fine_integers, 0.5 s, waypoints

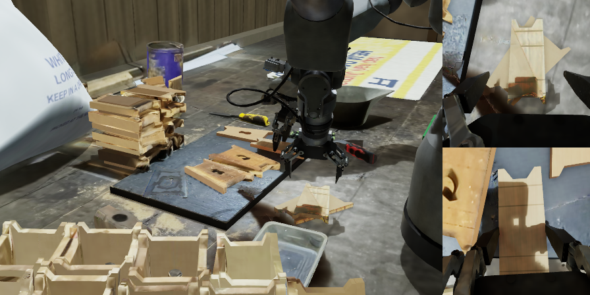R 434 -117 52, 17 1 -99, 4 -100 0, 66. L 252 104 78, 8 -33 -94, -97 -25 0, 101. Camera -52 1023 551, 47 -79 -38, -86 -51 0
43415,-11737,5190,-31233,-631,-2714,6625,25231,10377,7838,22963,-17748,3965,10090

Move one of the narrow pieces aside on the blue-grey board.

43079,-11675,3201,-31253,-774,-2698,2524,25307,10423,7862,22969,-17734,3977,10140
